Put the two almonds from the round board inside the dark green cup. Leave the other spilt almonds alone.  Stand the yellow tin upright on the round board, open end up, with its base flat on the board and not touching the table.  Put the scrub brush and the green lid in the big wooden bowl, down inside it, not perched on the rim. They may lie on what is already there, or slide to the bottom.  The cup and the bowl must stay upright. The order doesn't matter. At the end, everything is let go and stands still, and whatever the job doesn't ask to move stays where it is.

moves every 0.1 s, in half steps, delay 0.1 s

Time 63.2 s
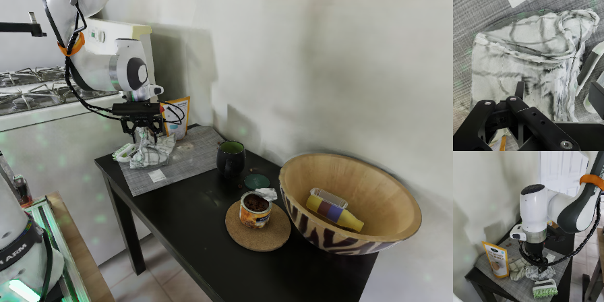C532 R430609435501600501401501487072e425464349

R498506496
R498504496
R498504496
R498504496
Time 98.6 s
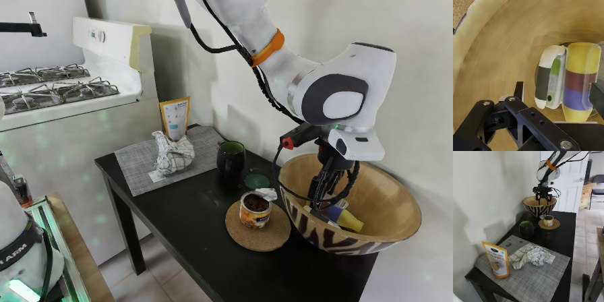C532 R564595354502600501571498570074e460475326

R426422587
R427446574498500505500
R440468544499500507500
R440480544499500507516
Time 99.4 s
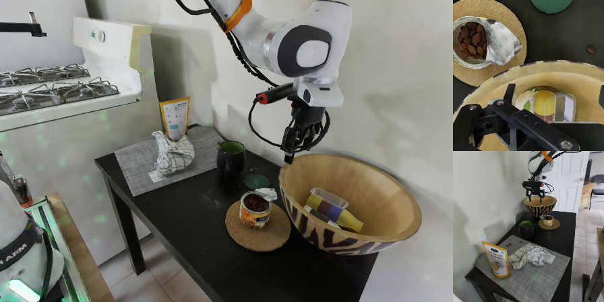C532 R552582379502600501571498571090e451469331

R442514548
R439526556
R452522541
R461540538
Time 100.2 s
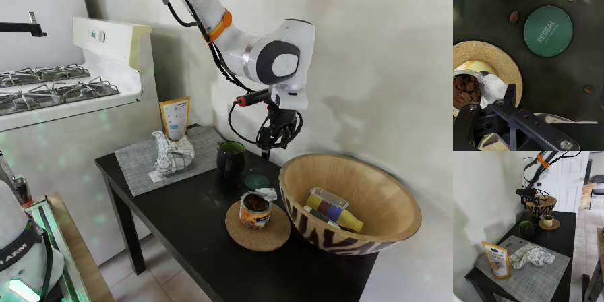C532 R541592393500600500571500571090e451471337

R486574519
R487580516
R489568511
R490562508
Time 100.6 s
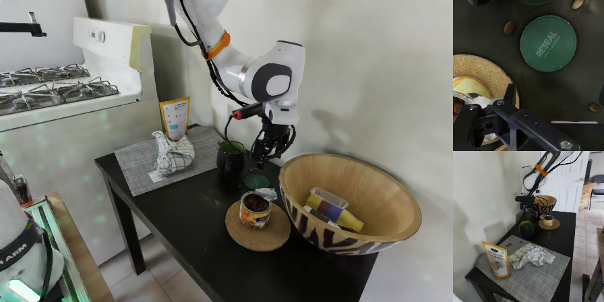C532 R539604396500600500571500571089e455476340

R493552505
R496544502
R496538502
R498532501
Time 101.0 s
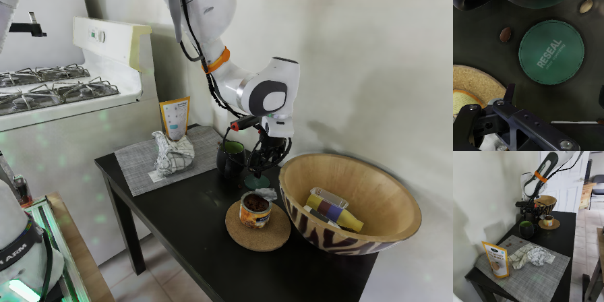C532 R538612397499600500571500571089e458479342

R498526501
R500520500
R500518500
R500518500
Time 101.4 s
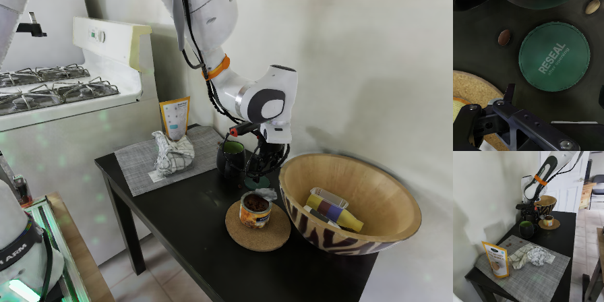C532 R538616397499600501571500571089e459481342

R501518502
R503514501
R503508501
R504504500
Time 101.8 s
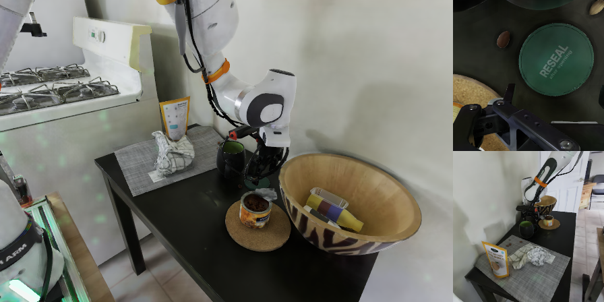C532 R537619397499600501571500571089e460483343

hold
hold
hold
hold
hold
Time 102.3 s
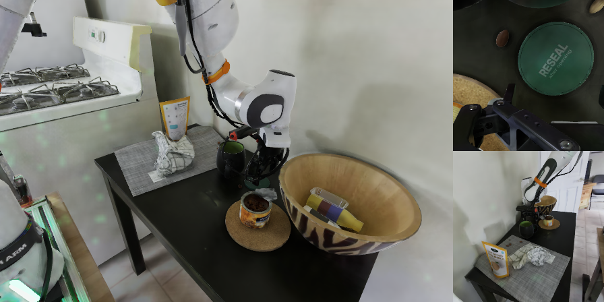C532 R538619397500600500571500571089e460483343

hold
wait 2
R500512500
R500520500
R500528500
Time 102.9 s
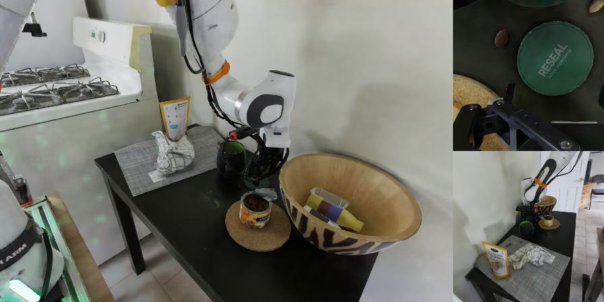C532 R538620397500600500571500571089e460483344

R500528500
R502526499
R503522501
R503518501
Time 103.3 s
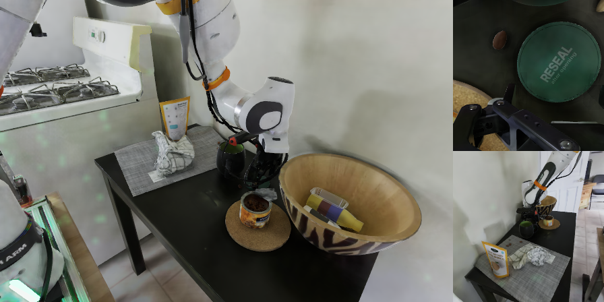C532 R538624397500600500571500571089e462485345

R503518501
R503512501
R502508499
hold
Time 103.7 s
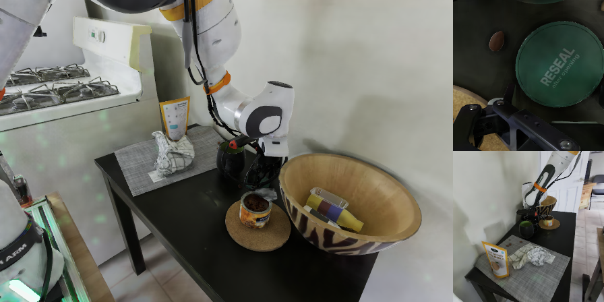C532 R538626397500600500571500570089e463487345

hold
hold
hold
R500498500500500500473
R500500500500500500473
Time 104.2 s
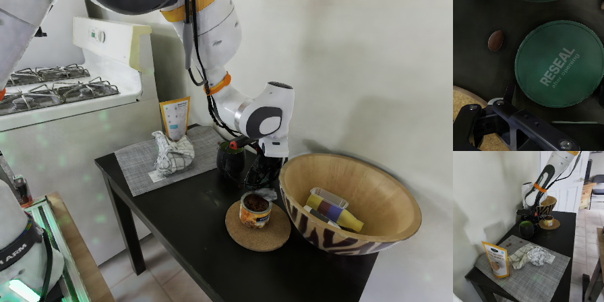C532 R538627397500600500571500570088e463487345

R500500500500500500476
R497500499500500500483
R497500499498500501483
R497500499500500500483
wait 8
R499472498
R504442498
R509396496
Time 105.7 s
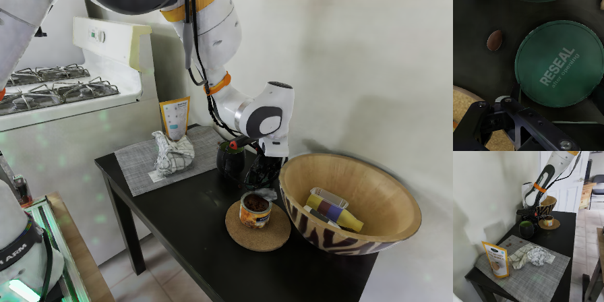C532 R539626397500600500571500571079e462486345

R510356492
R508330484
R511320478
R517324473499500507490
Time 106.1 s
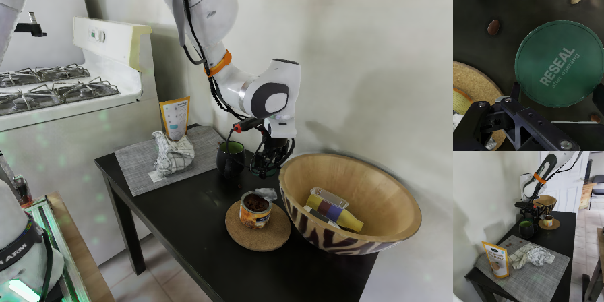C532 R542609397503600500571498570079e458480342

R522334469501500508490
R540350460501498508490
R554364452503496507490
R564404445504496509490
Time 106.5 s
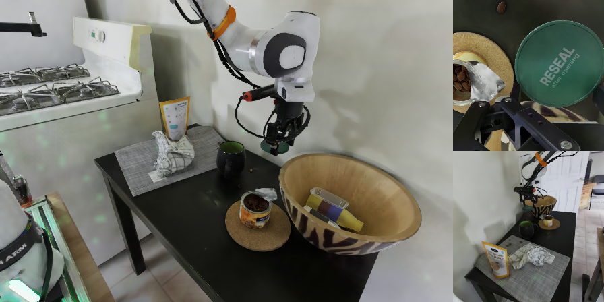C532 R548585392504600498573498569079e452472337

R568442444504496509490
R568470446504494509490
R551490466504494509490
R551510472505494511490
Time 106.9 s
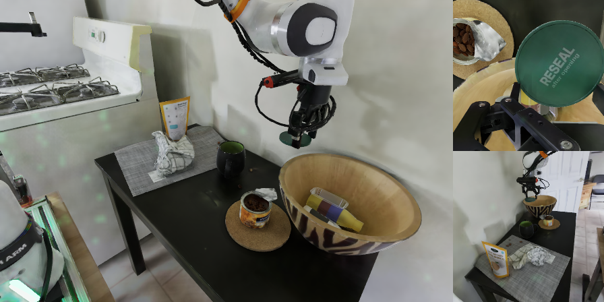C532 R558574382504600498573499569079e453472334

R555522471506494510490
R563530465506494508490
R553524472506494508490
R554530469506496508490
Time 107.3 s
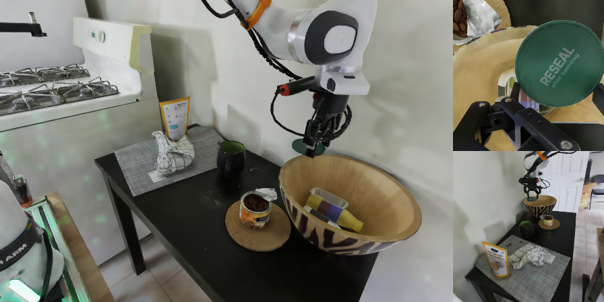C532 R566578376503600497573499569079e458476333

R555534471506496508490
R560542467506494508490
R548534476506494508490
R548540474508494508490
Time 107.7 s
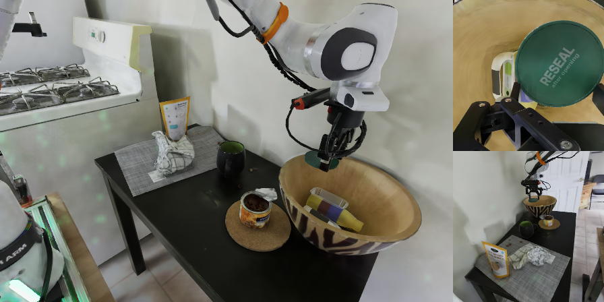C532 R574584369503600497573500569079e464482333

R549546473508496508490
R553550472508496508490
R547542478507496506490
R540544486507494506490
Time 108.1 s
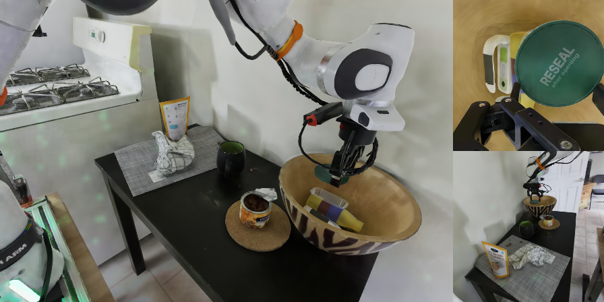C532 R581591364502600497573501569079e470489332

R530540494507494506490
R525536498509494505490
R523530499509496505490
R522524500509496505490
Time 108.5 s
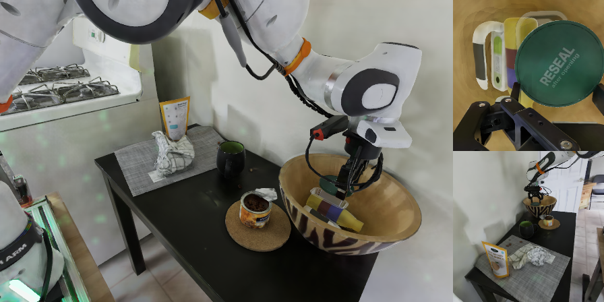C532 R584598361501600496573502569079e474495332

R520518501508496503490
R518514501508494503490
R516512502508494503490
R516512502508496503490
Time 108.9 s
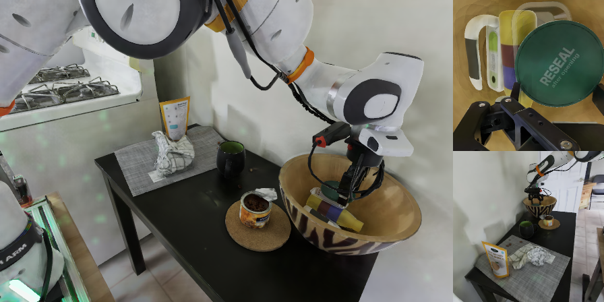C532 R586602360501600496572502569079e476498332

R515514500508496503490
R513510501508496503490
R510506504508496503490
R509500505508496503490
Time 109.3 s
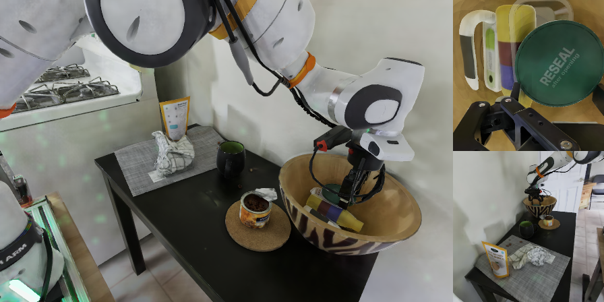C532 R587604359501600496573502569079e476500332

R507500506508496503490
R506500504508496503490
R506500504508496503490
R505500502508496503490
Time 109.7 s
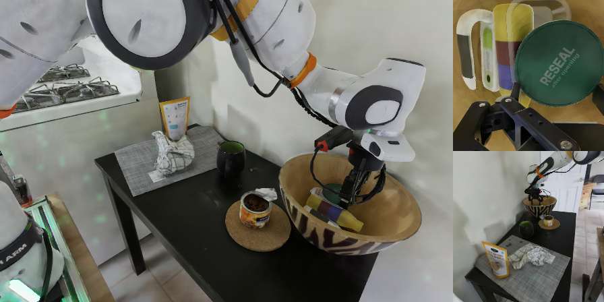C532 R588604360501600497572501569079e477501332

R503498501505496502490
hold
R494498502
R493498505
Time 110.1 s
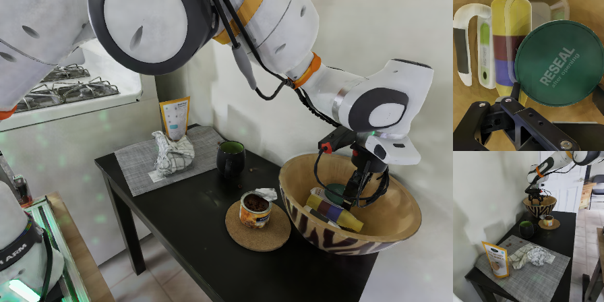C532 R589604360501600500571500570079e477502331

R495498504
R496498502
hold
hold
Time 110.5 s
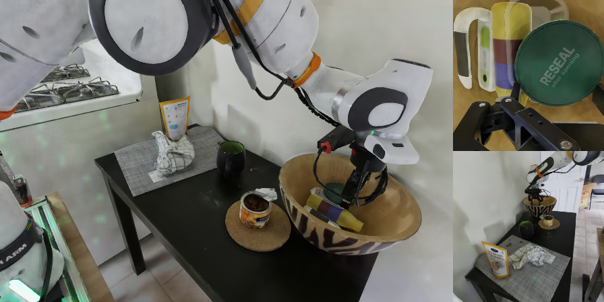C532 R588604360500600500571500571079e477502331

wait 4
R498498501498502501514
R497498499498502501511
R500498500498502501511
hold
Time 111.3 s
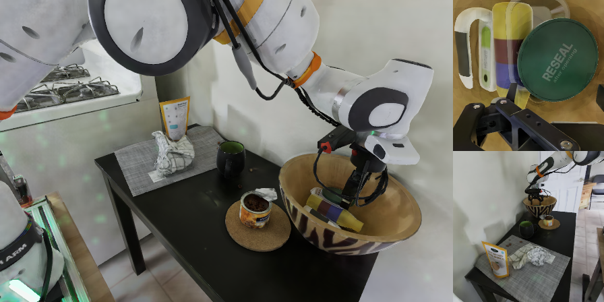C532 R588604360500600500571500571088e477502331

hold
hold
hold
hold
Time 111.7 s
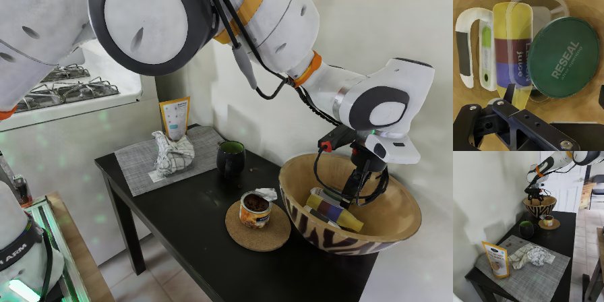C532 R588604360499600500571500571090e477502331

hold
hold
hold
R501462497
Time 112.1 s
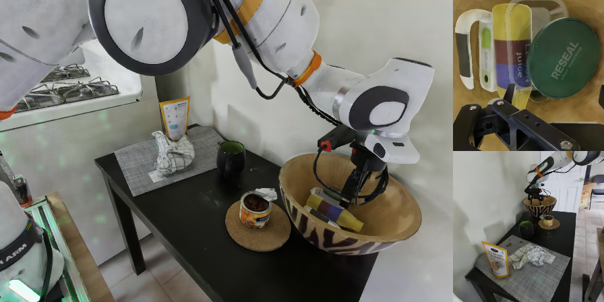C532 R588604360499600500571500570090e477502331

R501422497
R500386496
R498364494
R493356494
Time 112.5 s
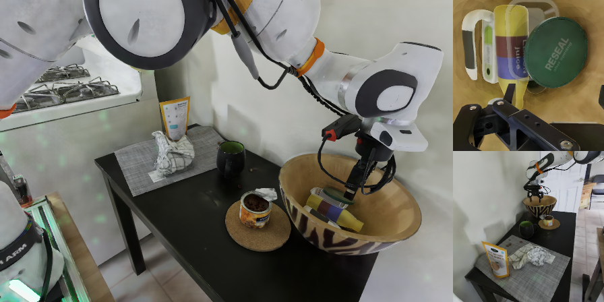C532 R589594361499600500572500570090e476499331

R493360494
R493406494
R496450495
R496488495
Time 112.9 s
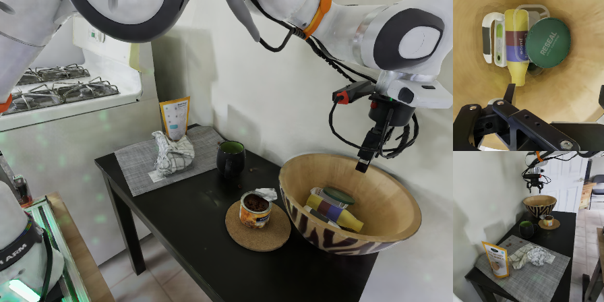C532 R589574361500600500572500570090e474494330

R496504495
R498506494
R498506496
R498506496
R498504496
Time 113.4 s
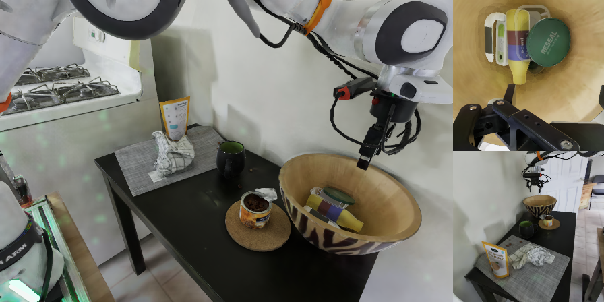C532 R589574360499600500572500570090e473493330

hold
hold
hold
hold
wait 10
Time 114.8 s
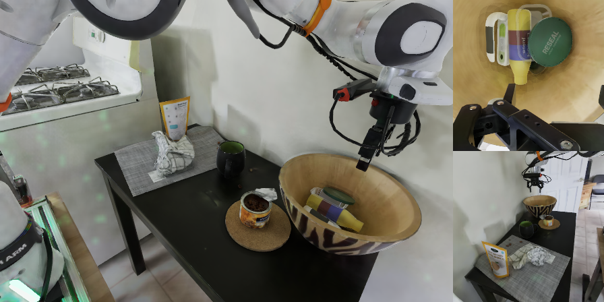C532 R588574360499600500572501570090e473493330

hold
hold
hold
hold
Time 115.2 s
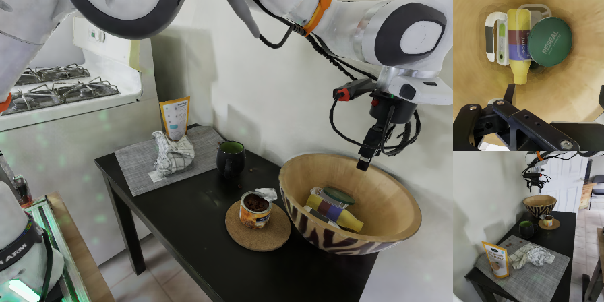C532 R588574360499600500572501570090e473493330

done
